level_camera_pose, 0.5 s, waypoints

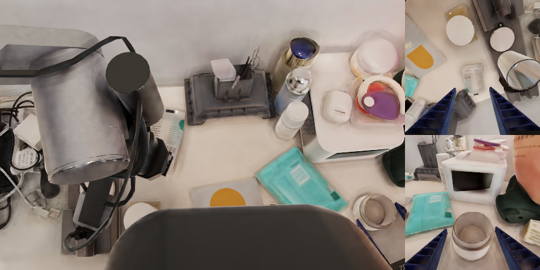R 325 708 47, -36 26 90, 93 0 37, 79. L -102 580 125, 0 100 0, -94 0 34, 57. Camera 741, 0 96 27, 100 0 0
R581677262464526590593500537079 L474645281500600500406500534057

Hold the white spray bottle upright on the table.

R582672261464524590593500537080 L475645281500600500406500534056
